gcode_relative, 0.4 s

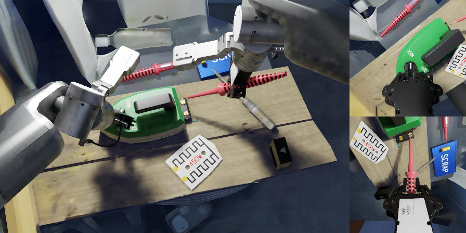R 481 -137 174, 2 8 -100, 97 -23 0, 21. L 484 106 136, 27 -21 -94, -61 -79 0, 10. Camera 124 68 1119, 32 -7 -95, -22 -97 0

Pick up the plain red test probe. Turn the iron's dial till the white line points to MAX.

T1 G91 G1 X-0.2 Y0.4 Z-4.7 A0.0 B0.0 C0.0 S0.0
T2 G91 G1 X0.0 Y0.0 Z0.0 A0.1 B0.0 C-0.1 S0.0
